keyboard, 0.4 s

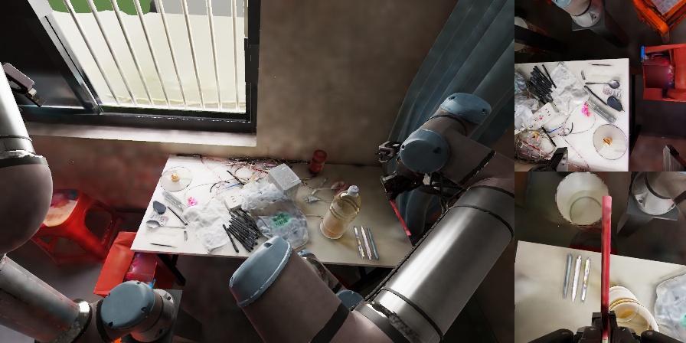R 422 555 382, 0 100 1, -100 0 -8, 8. L -590 371 510, 34 94 4, -94 34 5, 88. Camera 938, 2 77 64, 100 -3 0

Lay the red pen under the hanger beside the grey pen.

R> a1 f5 s11 e2 x8
